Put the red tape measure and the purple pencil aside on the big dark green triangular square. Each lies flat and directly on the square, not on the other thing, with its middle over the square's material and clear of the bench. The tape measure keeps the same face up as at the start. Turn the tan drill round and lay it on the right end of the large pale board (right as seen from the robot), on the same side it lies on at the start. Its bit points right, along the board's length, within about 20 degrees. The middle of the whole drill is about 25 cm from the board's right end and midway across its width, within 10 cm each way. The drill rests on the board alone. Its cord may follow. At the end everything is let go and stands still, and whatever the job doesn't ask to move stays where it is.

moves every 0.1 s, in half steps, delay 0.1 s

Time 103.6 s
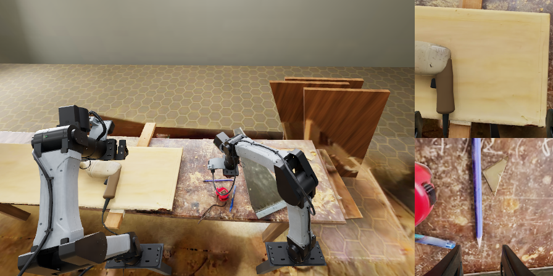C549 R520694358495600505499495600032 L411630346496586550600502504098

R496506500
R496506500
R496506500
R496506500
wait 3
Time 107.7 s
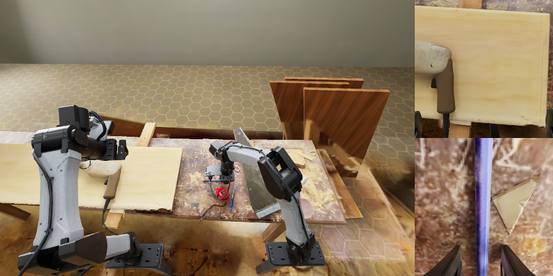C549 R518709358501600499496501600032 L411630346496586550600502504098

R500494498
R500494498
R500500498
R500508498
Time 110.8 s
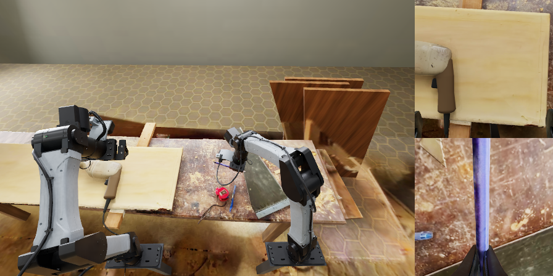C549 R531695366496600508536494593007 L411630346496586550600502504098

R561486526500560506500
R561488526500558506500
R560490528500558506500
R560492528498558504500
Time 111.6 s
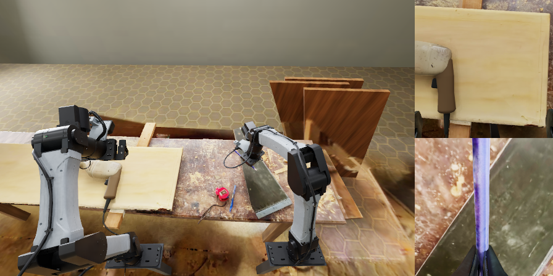C549 R549695373498600507579497561007 L411630346496586550600502504098

R550502535500558506500
R544508531498558506500
R534522526496544504500
R527530522494530502500
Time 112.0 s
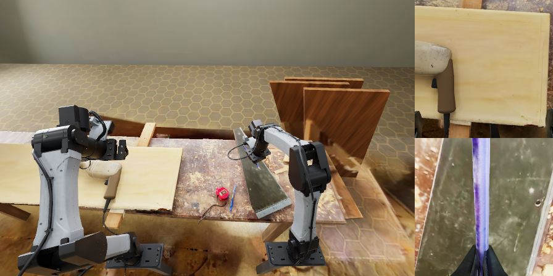C549 R556697377499600506592499539007 L411630346496586550600502504098

R521530515492518500500
R515520515494514500500
R511512517498510502500
R511508515500510502500
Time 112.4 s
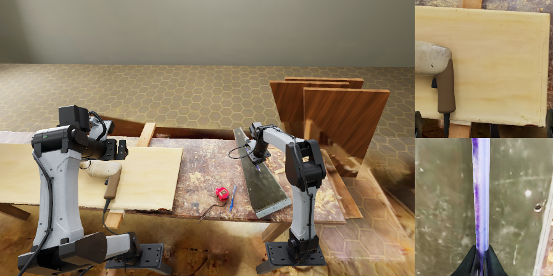C549 R558704378500600501595500533007 L411630346496586550600502504098

R511510515500510502500
R509506513500508502500
R509506513500508502500
R509506515500508502500
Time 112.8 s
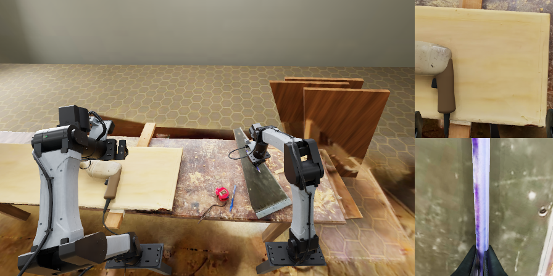C549 R559706378500600498595500532007 L411630346496586550600502504098

R507510514500508502500
R507506514502508502500
R509502515502508502500
R509502515502508502500
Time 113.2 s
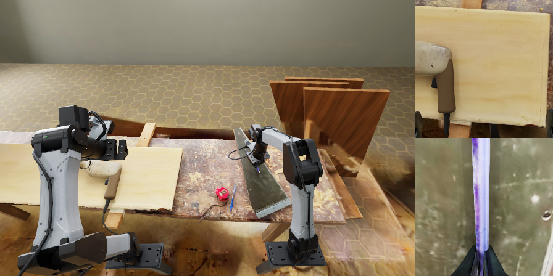C549 R559707378501600498595500532007 L411630346496586550600502504098

R509502515502508502500
R509502513502508502500
R509502513502508502500
R507500510502508502500
R506500508502506502500
R506500508502506500500
R506500508500506500500
R506500508500506502500
R506500508502506502500
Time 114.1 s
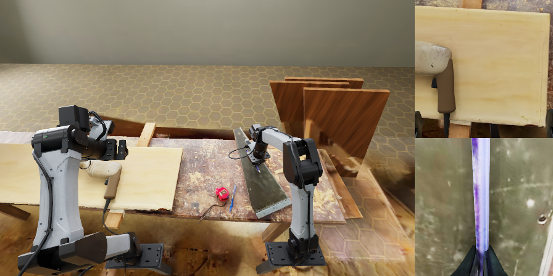C549 R559708379501600498595500531007 L411630346496586550600502504098

R506500506
R506500504
R506500504
R506500504
R506500504
R506500504
R506500504
R506500502
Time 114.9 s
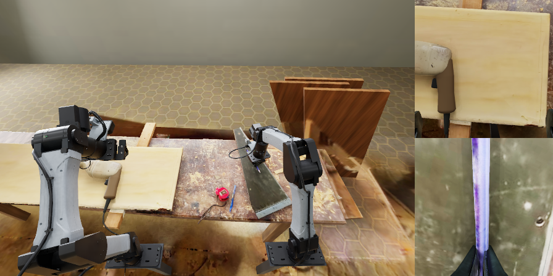C549 R559708379500600499595501530007 L411630346496586550600502504098

hold
hold
hold
hold
R502500500500500500518
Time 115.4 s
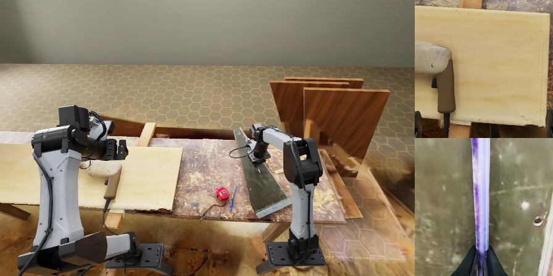C549 R560708379499600498596501528007 L411630346496586550600502504098

R500500500500500500518
R500500500498498500510
hold
hold
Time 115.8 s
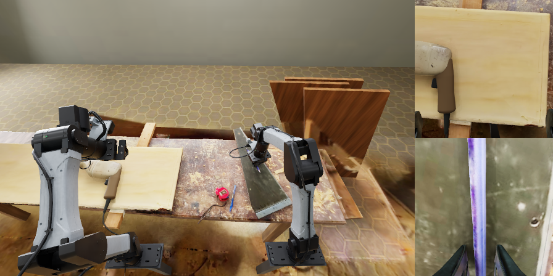C549 R560708380499600499596501528024 L411630346496586550600502504098

hold
R498470498
R498442498
R477412487504492500506
R455394477510486503506
R438406462514480503514
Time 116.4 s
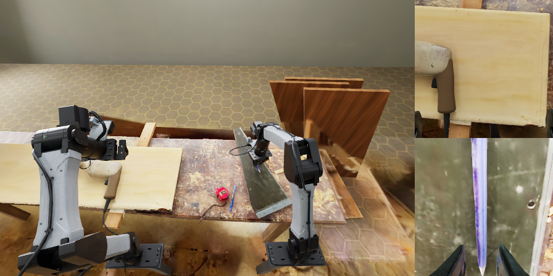C549 R560703377500600493596502528028 L411630346496586550600502504098

R420420459520474505511
R419444445516472505505
R447470451508480504500
R451478449506482504511
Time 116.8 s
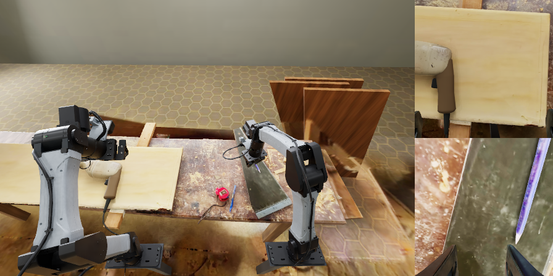C549 R549694371499600498592501540040 L411630346496586550600502504098

R445478447508480504511
R430472436510476505505
R443470450510480505500
R447470451510482505511
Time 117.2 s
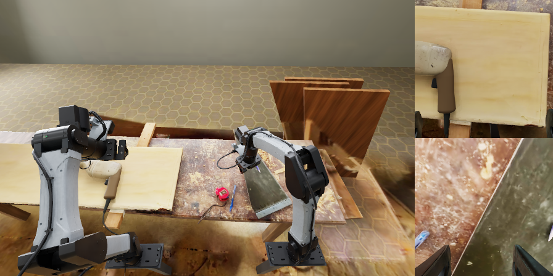C549 R542695364499600499588501548050 L411630346496586550600502504098

R445474447510482507511
R434474434510478507505
R447474447508484506500
R449474449508484506510
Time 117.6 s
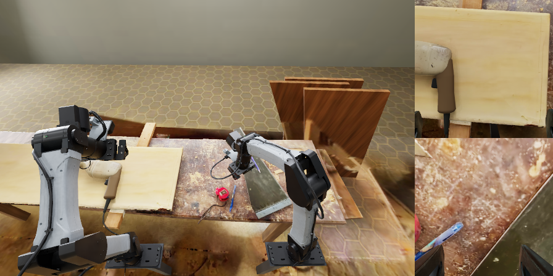C549 R532693355498600501581501559061 L411630346496586550600502504098

R447478445508484506510
R440478438508480506505
R449476447508484506500
R460480458508488506510
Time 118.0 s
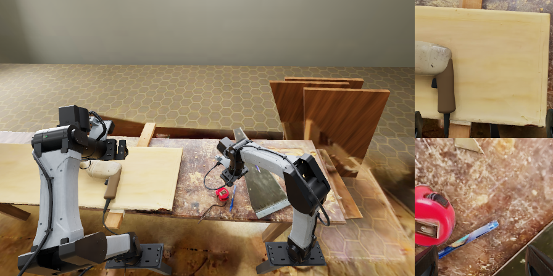C549 R524693348496600503574501567070 L411630346496586550600502504098

R468484462508490506510
R470486462506490504505
R474484464506492504500
R478484471506494504500
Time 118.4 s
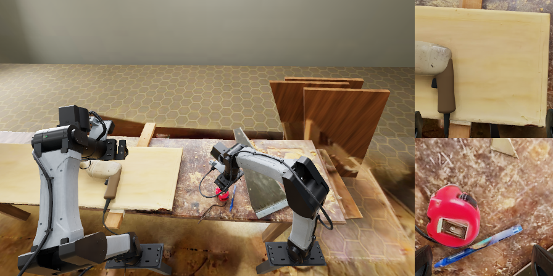C549 R518693344495600504570501571080 L411630346496586550600502504098

R482484473506494506500
R485484475506494504500
R485484475506494504500
R483482475506494504500
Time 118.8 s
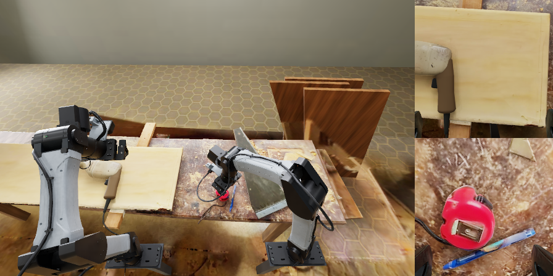C549 R516694342494600504568501573080 L411630346496586550600502504098

R487482477506496504500
R493482482506498504500
R497482486506498504500
R499480488506498504500
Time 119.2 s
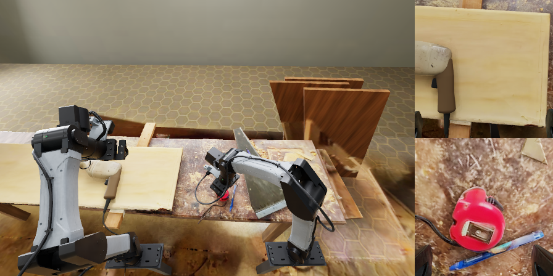C549 R514694340494600504567501574080 L411630346496586550600502504098

R499480488506498504500
R499480488506498504500
R499480488506498504500
R499480488506498504500
R499480488506498504500
R496482492
R498490496
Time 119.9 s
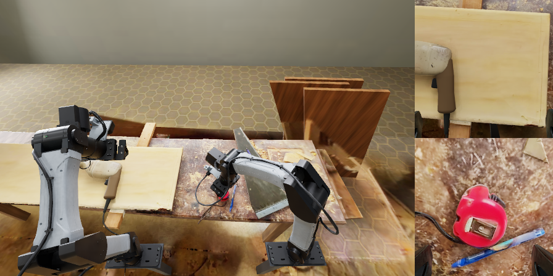C549 R513693339492600506566501575080 L411630346496586550600502504098

hold
hold
hold
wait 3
R500520498496502496500
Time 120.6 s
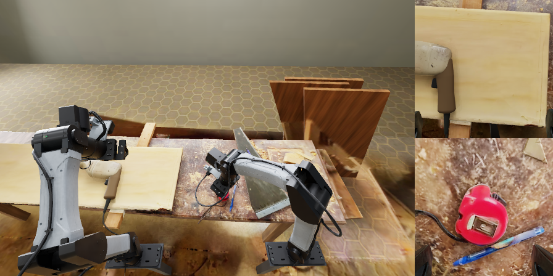C549 R513692338492599506566500575080 L411630346496586550600502504098

R500542498491504491500
R500542496491502491500
R502556496489502489500
R500556498489500489500
R502554496489500489500
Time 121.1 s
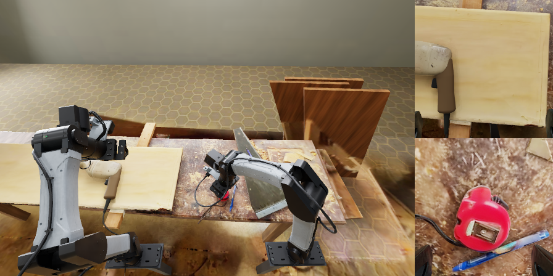C549 R513695339494600505567501574080 L411630346496586550600502504098

R502552496489500489500
R500546496492500492500
R500542498492500492500
R502542496492500492500
